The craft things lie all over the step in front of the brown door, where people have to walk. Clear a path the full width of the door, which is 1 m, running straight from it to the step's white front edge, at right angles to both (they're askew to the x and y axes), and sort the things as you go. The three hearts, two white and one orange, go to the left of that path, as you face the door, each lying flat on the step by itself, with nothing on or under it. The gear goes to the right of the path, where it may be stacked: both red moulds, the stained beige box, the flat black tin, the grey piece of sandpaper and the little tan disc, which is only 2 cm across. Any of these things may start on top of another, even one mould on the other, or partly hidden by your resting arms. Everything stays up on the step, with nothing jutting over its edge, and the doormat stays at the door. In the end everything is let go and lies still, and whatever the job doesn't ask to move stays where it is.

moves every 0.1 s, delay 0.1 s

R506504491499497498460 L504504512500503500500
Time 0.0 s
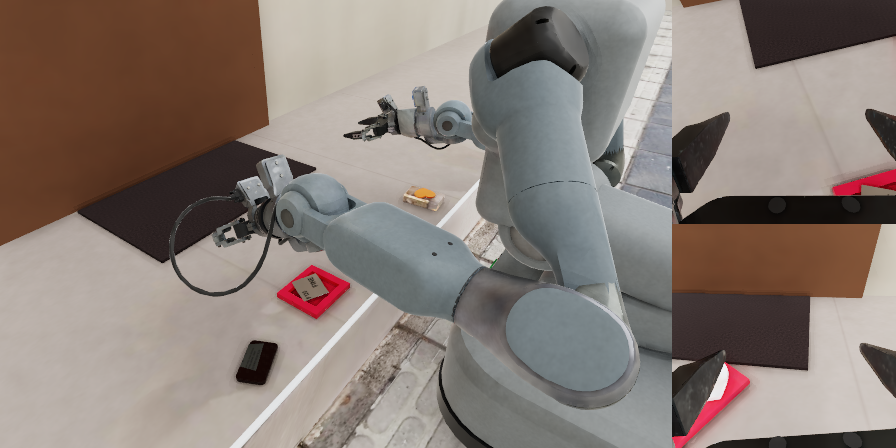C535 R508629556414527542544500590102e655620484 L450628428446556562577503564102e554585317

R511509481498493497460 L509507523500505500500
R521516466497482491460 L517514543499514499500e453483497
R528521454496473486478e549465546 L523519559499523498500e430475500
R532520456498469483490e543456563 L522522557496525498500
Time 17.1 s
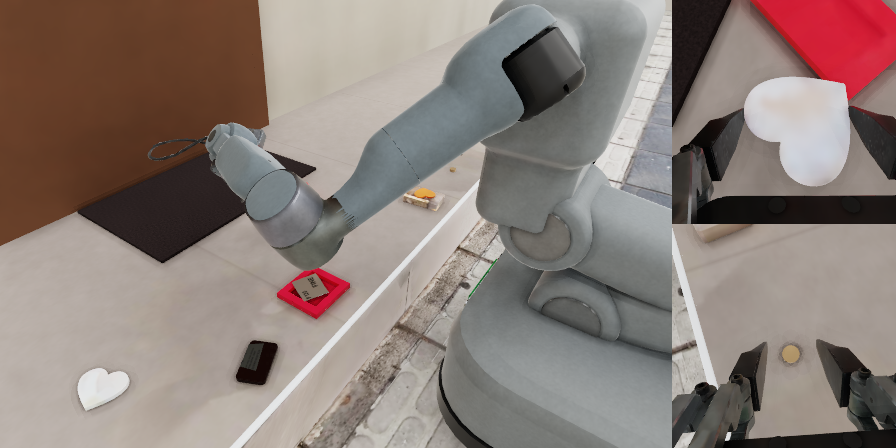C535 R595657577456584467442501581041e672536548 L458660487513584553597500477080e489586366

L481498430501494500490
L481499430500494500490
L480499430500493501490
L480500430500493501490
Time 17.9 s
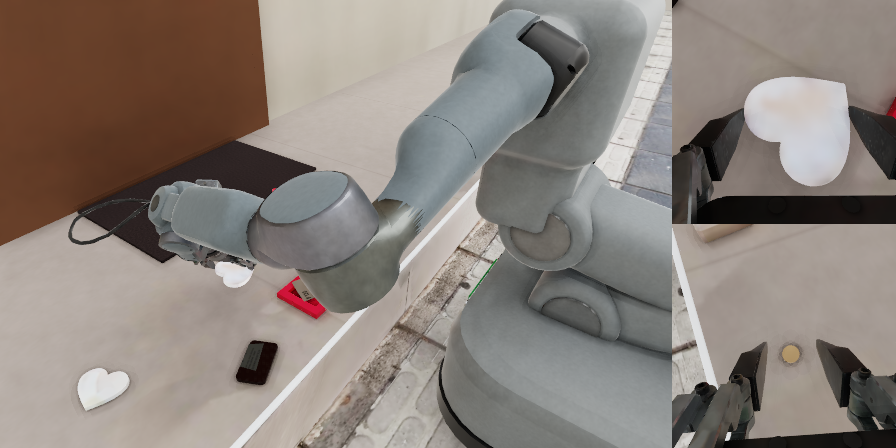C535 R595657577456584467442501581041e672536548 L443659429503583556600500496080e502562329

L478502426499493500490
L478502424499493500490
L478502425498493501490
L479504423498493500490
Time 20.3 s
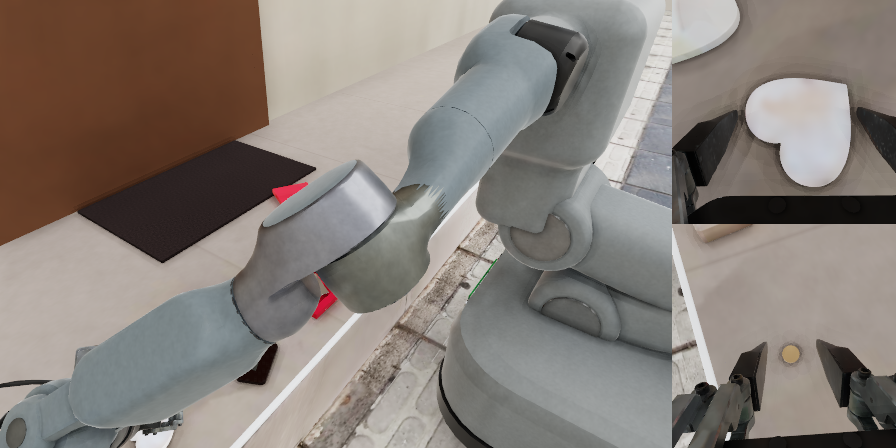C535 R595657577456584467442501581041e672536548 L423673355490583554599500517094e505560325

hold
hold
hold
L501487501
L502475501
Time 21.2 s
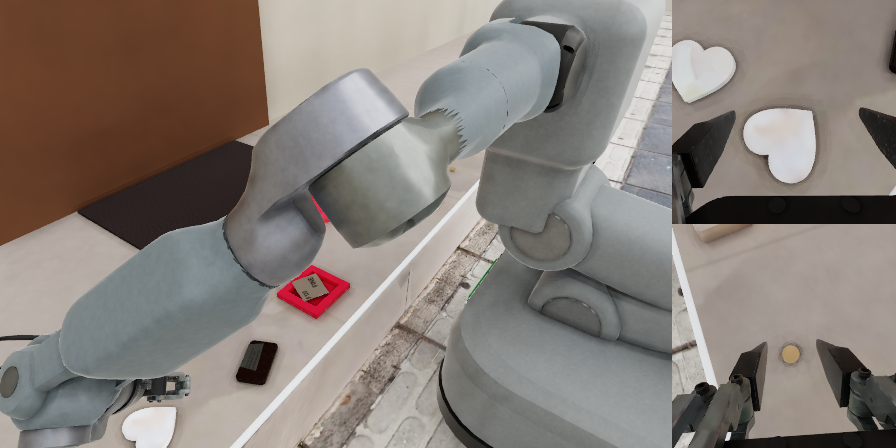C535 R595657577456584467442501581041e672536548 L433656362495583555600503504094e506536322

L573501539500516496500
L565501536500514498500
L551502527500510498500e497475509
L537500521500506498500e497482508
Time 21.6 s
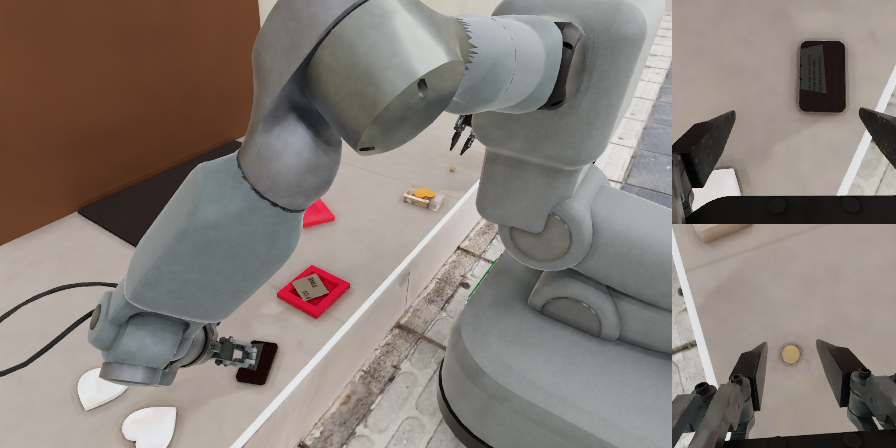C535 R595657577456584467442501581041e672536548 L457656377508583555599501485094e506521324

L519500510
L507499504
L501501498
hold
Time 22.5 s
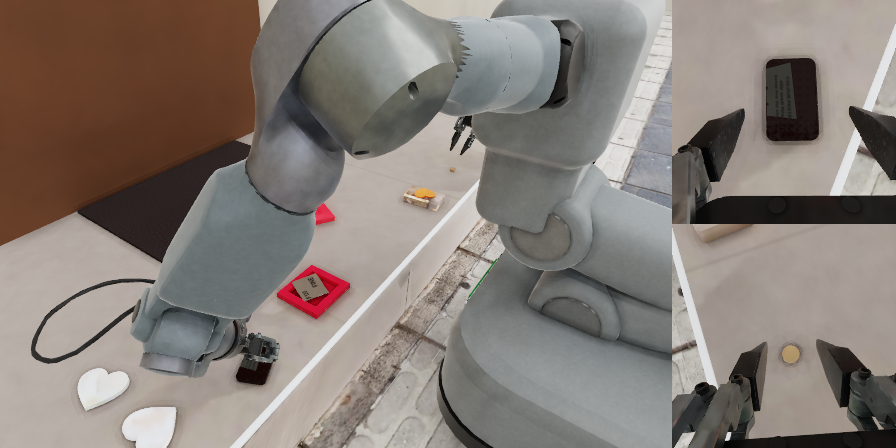C535 R595657577456584467442501581041e672536548 L463665382510584554598500482079e505527324

L500526513
L498515507
L496506502
L498501501
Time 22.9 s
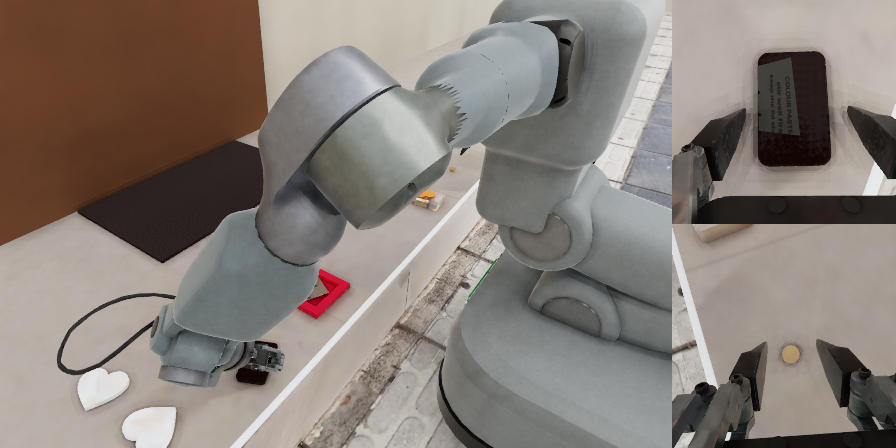C535 R595657577456584467442501581041e672536548 L464673386510583554598500482079e505536322

L497499500
L498499501
L498499501
L498499501
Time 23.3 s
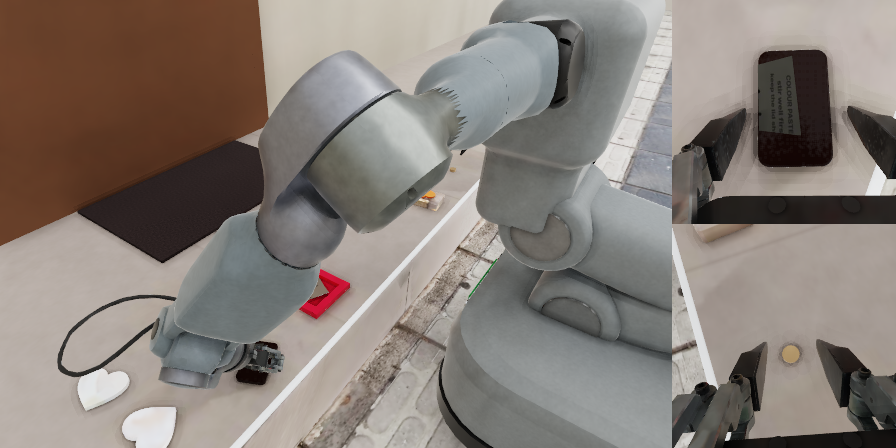C535 R595657577456584467442501581041e672536548 L463673385510584554598500482079e505537322

L498499501
L498499501
L499499501
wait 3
L500500501501500500460
L500500501501500500460
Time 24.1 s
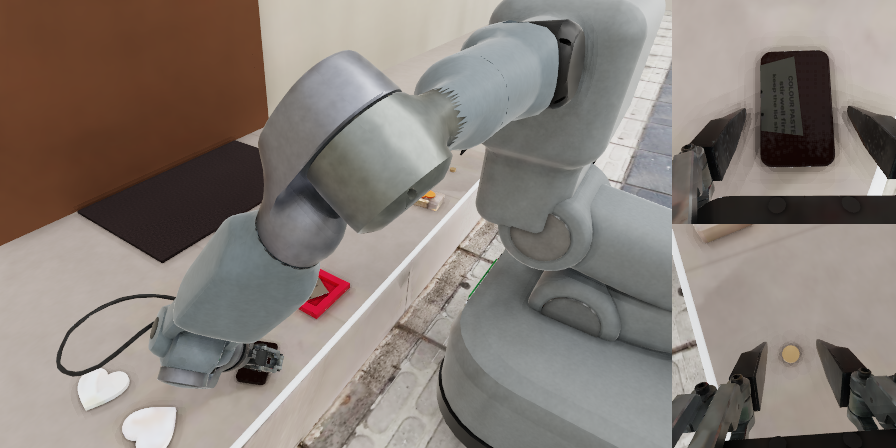C535 R595657577456584467442501581041e672536548 L463673386510583554598500482068e505537322

L500500500500500500470
L500500500500500500483
L500500500500500500483
L500500500500500500483
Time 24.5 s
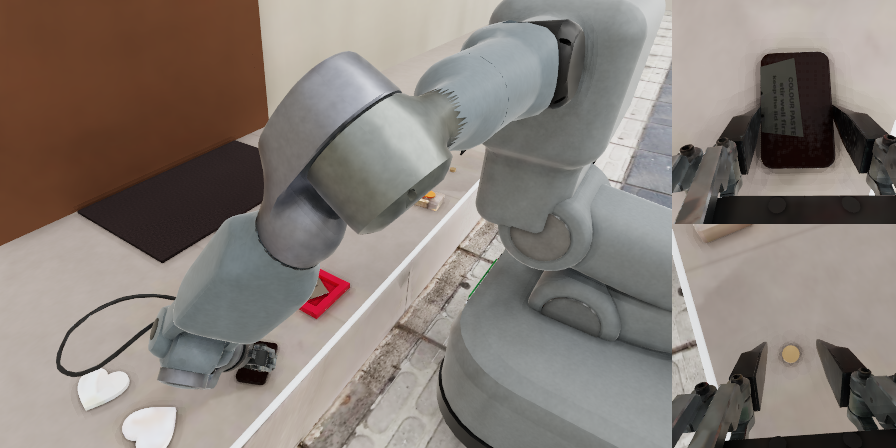C535 R595657577456584467442501581041e672536548 L463673386510583555598500482056e505535322

L500487502
L501475504
L504468526499505500490
L510468549500509499490
L509474572502511500490
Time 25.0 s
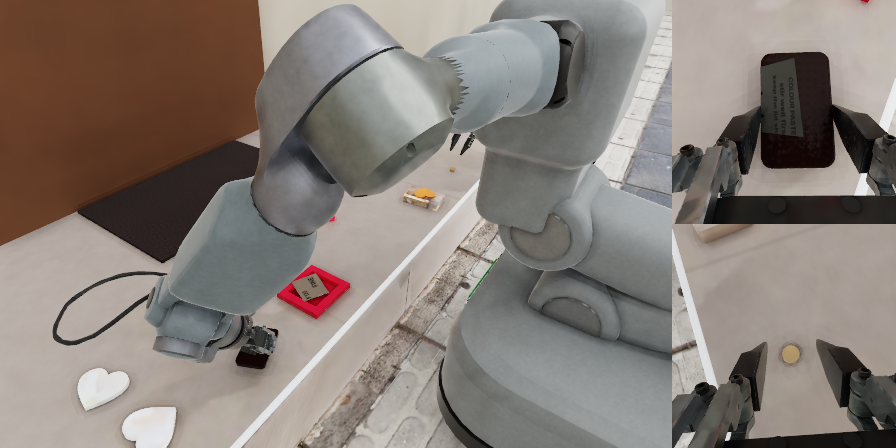C535 R595657577456584467442501581041e672536548 L465662395514584552597499476056e505535323

L507486576502512501490
L509492582503512500490
L505492581503512501490
L505491583504513501490
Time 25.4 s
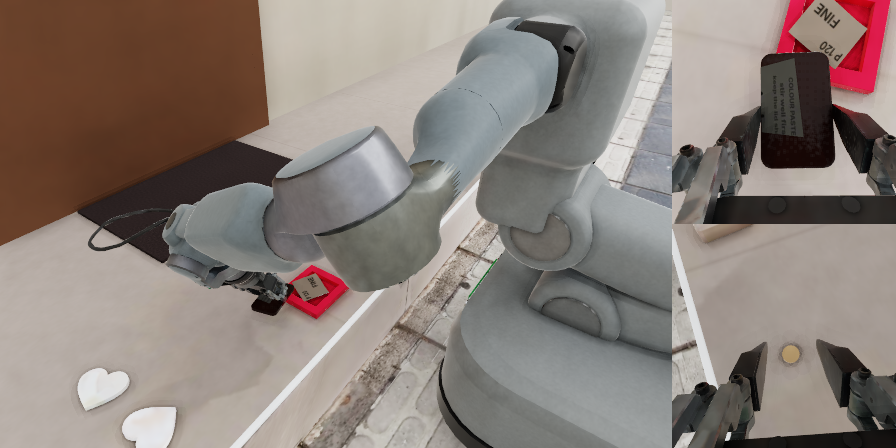C535 R595657577456584467442501581041e672536548 L469661424523584548591498459056e505559327

L504492581503514501490e484572551
L506495578502515500490e478556561
L507496578502514500490
L506498575501514500490
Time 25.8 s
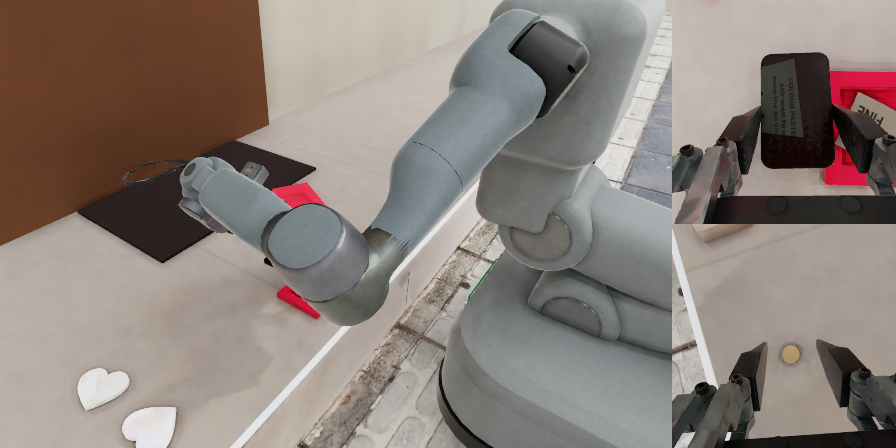C535 R595657577456584467442501581041e672536548 L472659456533584544580500440056e498584349

L507498575501515500490
L506498573500514500490e473501576
L506499573500513500490e475491578
L505501571499513501490
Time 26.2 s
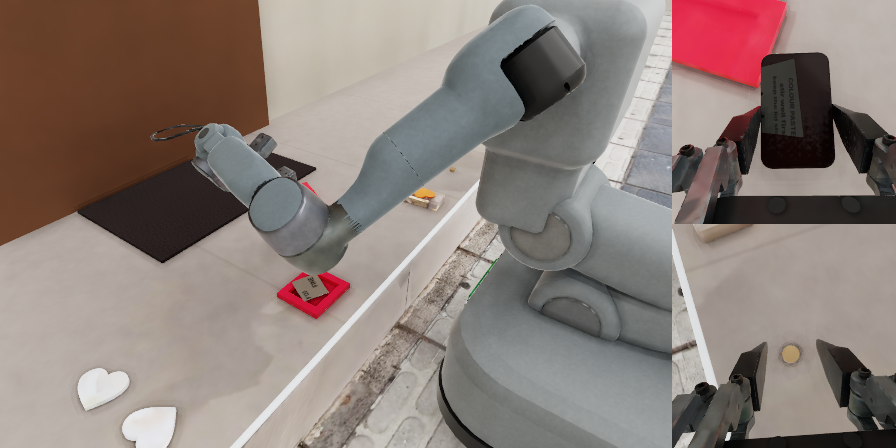C535 R595657577456584467442501581041e672536548 L476658487542583537565501424056e489589381

L506502570499512500490
L505505566499510500490
L502509559499508500490e505475581
L501516542499505500490e508476565
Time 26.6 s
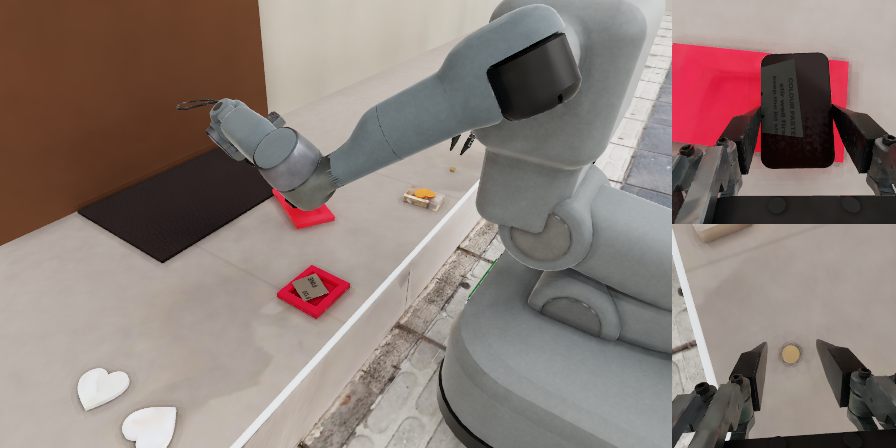C535 R595657577456584467442501581041e672536548 L480659516549582530551501414056e487585413

L495524526498502501490
L495523509
L496517501
L495509497
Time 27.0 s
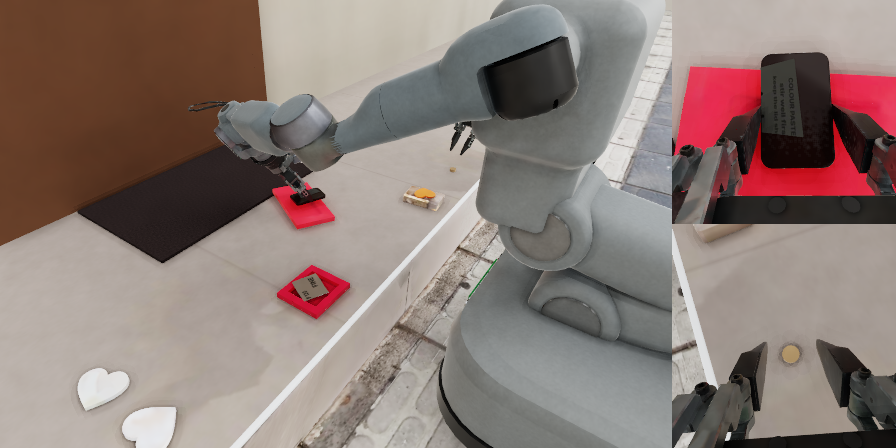C535 R595657577456584467442501581041e672536548 L479667523549583528549501413056e491580430

L499504499
hold
hold
hold
L500501500499500501530
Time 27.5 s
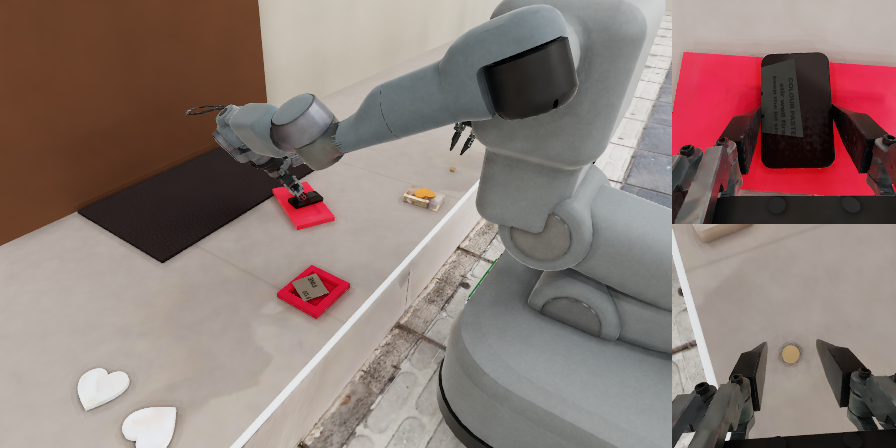C535 R595657577456584467442501581041e672536548 L479668523548583528550500413056e491580430

L500500500499500501530
L501499500500500500523
L500499500500500500507
hold
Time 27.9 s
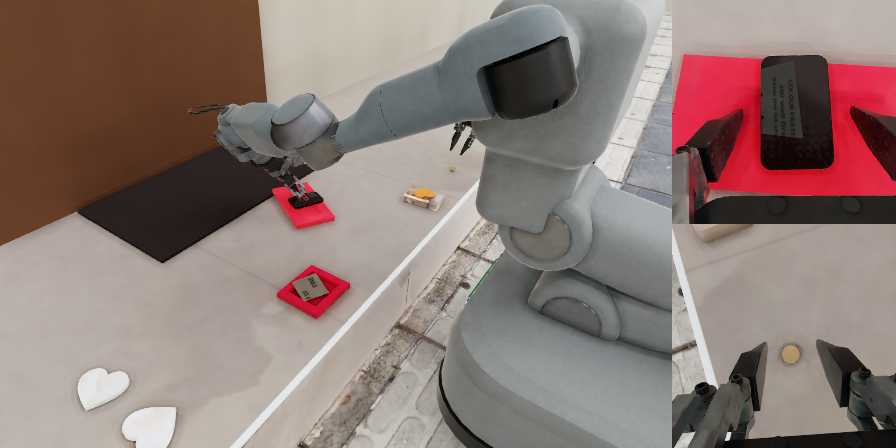C535 R595657577456584467442501581041e672536548 L479668523548583527549500413084e491580430

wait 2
L498488499499500501500
L498476499499501502500
L488464496493505516500
L479460492486508529500
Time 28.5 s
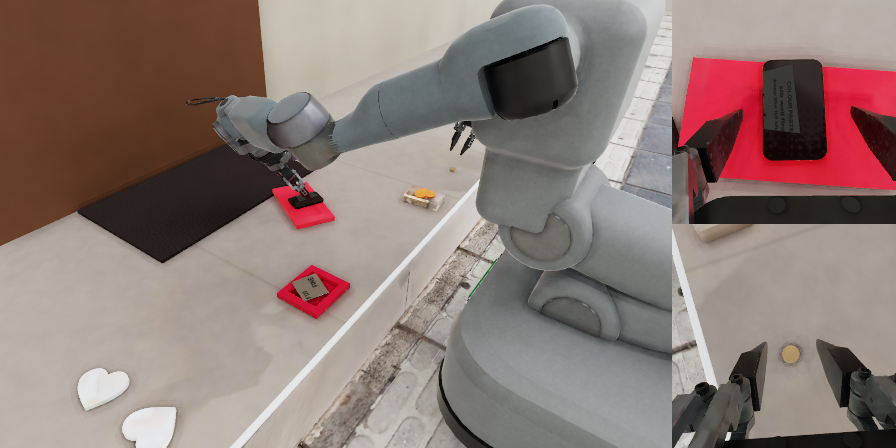C535 R595657577456584467442501581041e672536548 L475662520540589521550498413084e488575428

L480467496489509526500e483459502
L480483494493507518500e488466504
L480499487495503511500
L493500495498501503500
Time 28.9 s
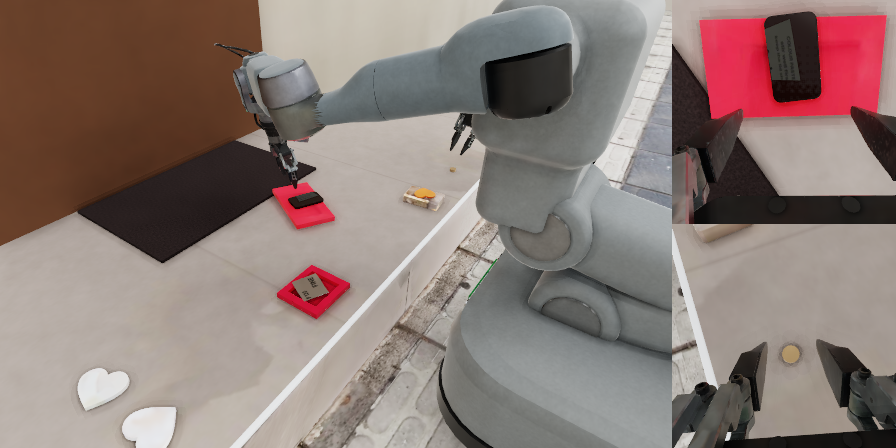C535 R595657577456584467442501581041e672536548 L467653518514599507542500409084e483565428

hold
hold
hold
hold
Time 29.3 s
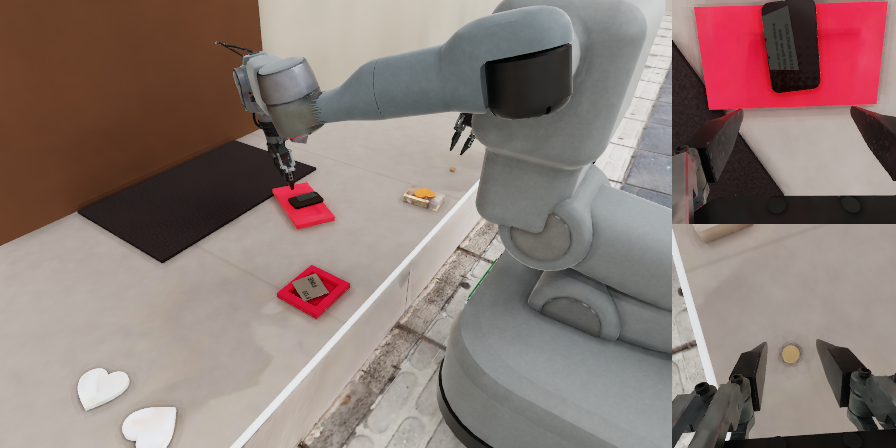C535 R595657577456584467442501581041e672536548 L467653517514599506542499409084e483565428

L495511498
L489521496
L482538491500499499500
L478548490501498498500
L487543492e511511512
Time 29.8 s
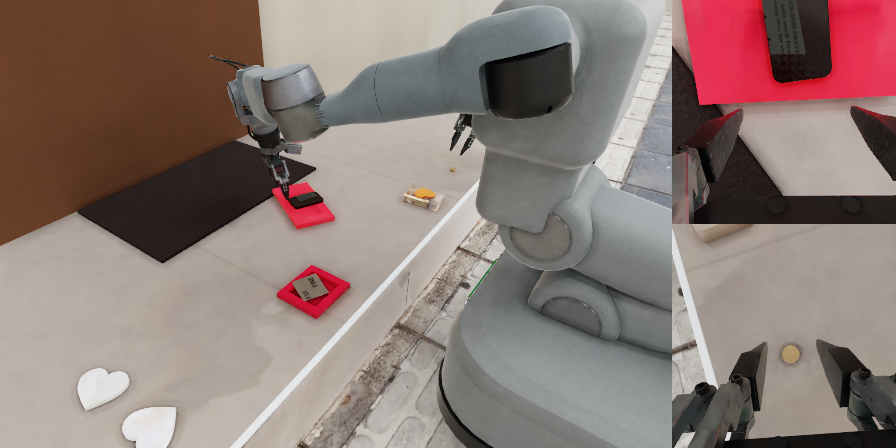C535 R595657577456584467442501581041e672536548 L461665516516598508541501409084e486568430

L497533495e510507512
L509517503500500499500
L519508507501499497500
L527502513502497495500
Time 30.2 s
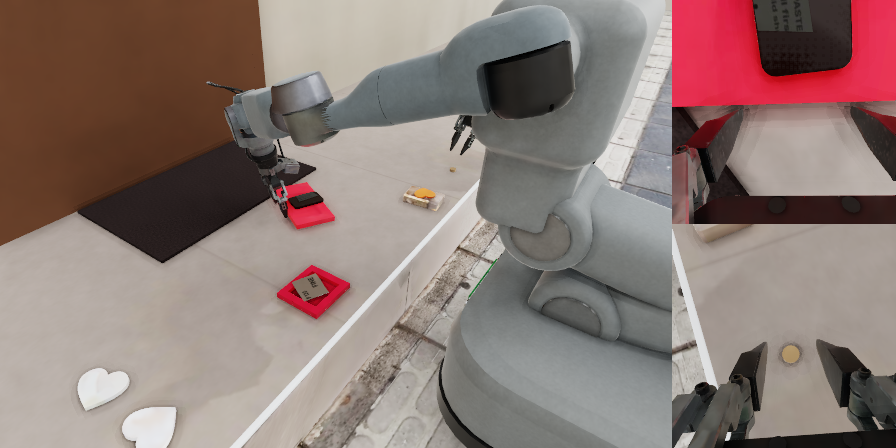C535 R595657577456584467442501581041e672536548 L463674516518598508543500410084e489572433

L536500518504496493500
L545500523505494490500
L548500525506493489500
L547500528507490490500
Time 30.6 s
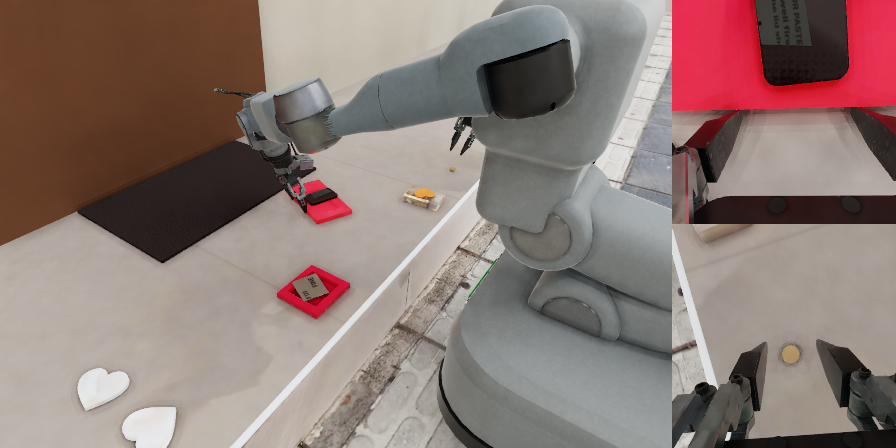C535 R595657577456584467442501581041e672536548 L479674525528595516551500414084e490576432

L549499530507487490500
L546499531508485490500
L544499533509483490500
L537499531508483491500
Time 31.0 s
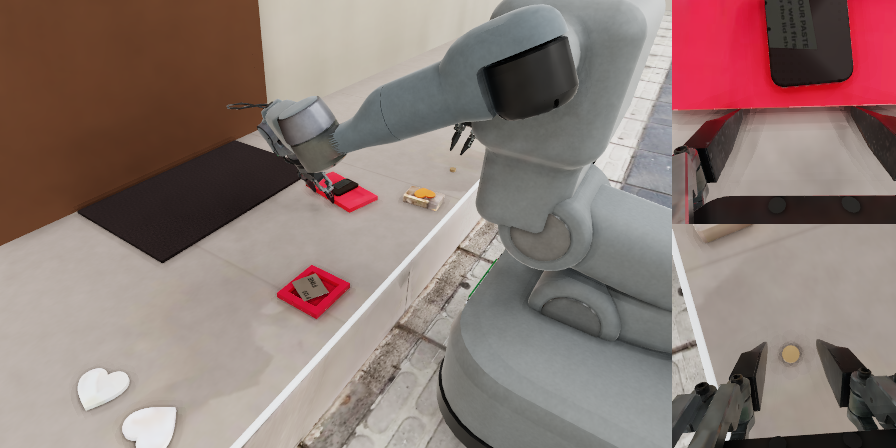C535 R595657577456584467442501581041e672536548 L496674538534588534570501428084e492583428

L532498528507484493500e509519491
L520497519505489495500e504511493
L511497508503495497500
L497482496501497499500
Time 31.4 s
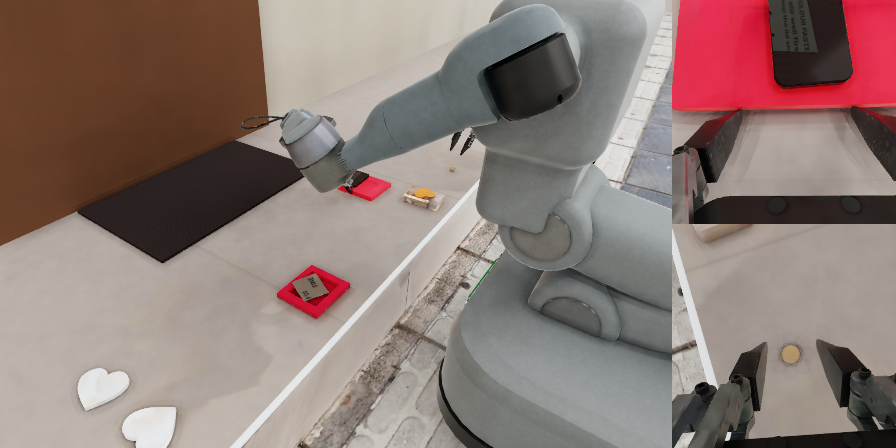C535 R595657577456584467442501581041e672536548 L504673547534582546580500441084e493588424

L492465489
L491454491
L495454495
L499472499
